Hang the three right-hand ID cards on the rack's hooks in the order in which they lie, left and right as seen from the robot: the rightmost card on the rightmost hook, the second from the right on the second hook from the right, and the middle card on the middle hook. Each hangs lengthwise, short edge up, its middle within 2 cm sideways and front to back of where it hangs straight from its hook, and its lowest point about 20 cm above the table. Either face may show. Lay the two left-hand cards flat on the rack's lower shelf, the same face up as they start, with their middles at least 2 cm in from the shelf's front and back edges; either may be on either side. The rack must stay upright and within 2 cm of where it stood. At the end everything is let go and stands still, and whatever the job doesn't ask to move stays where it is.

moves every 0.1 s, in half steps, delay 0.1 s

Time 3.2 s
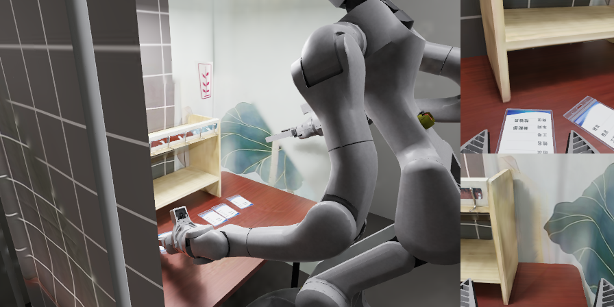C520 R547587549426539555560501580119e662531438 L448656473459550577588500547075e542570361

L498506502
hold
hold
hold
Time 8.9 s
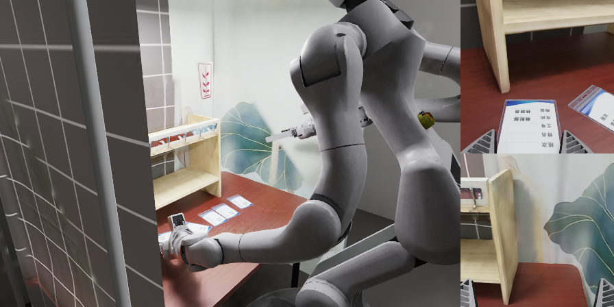C520 R547587549426539555560501580119e662531438 L447662475461550577589500545062e538572364

L509482493
L518464488
L532438484500494500500
L544418486502488498500
L548412506502482498500
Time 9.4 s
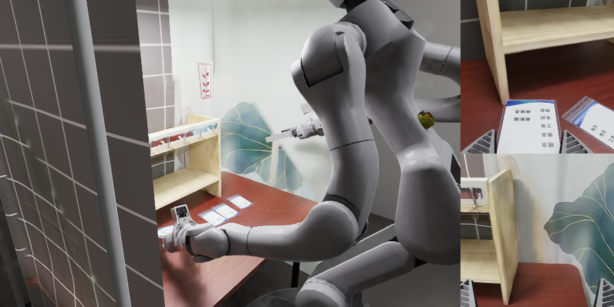C520 R547587549426539555560501580119e662531438 L451649473457549576588501548062e546570360

L539416523502478498500
L521426551502476500500
L503436567502472500500
L482452570502476500500
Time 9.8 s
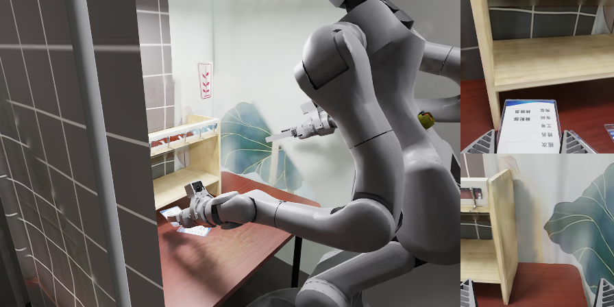C520 R547587549426539555560501580119e662531438 L456636480447549569580501561062e557570362

L469466566502482500500
L466476560502484500500
L462486557502488500500
L458496559500490500500
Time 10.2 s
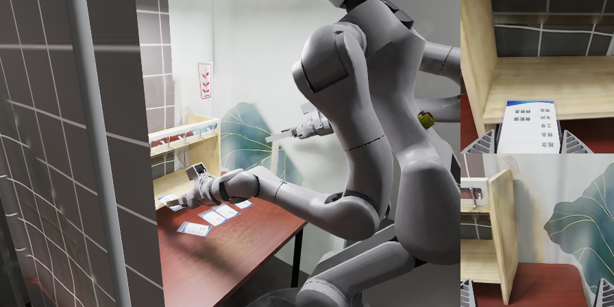C520 R547587549426539555560501580119e662531438 L451630493439548562571500570062e557576376

L456498557500490500500
L454502556500492500500
L455506550500494500500
L460506543
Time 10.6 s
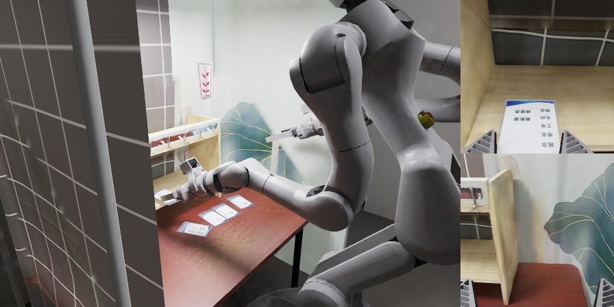C520 R547587549426539555560501580119e662531438 L443631504435549558567500574062e551579388

L469504534500496500500
L474504527
L479506521
L480506515e470500510
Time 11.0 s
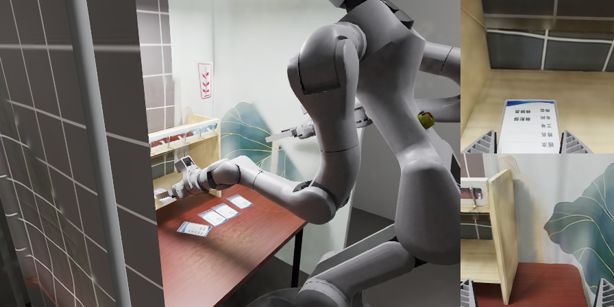C520 R547587549426539555560501580119e662531438 L438633511434550557566500576062e546581396

L482504512e473500506
L486502512
L490502511
L493504509
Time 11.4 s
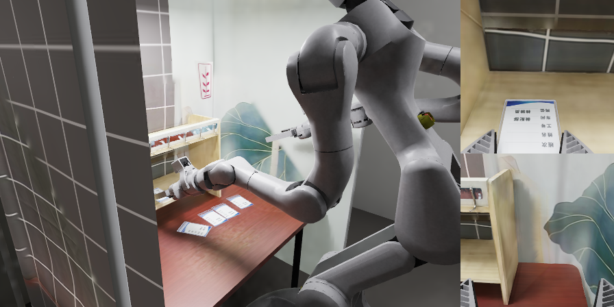C520 R547587549426539555560501580119e662531438 L435635513434549557565501576062e542581397

L493504507
L493504507
L493504505
L495502503500498498500
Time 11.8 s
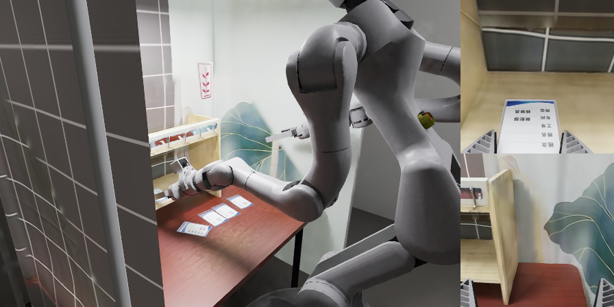C520 R547587549426539555560501580119e662531438 L434636514434549557566501575062e540581398

L498500502500498498518
L500500502500500498517e488500496
L500500502500500500510e489500494
hold
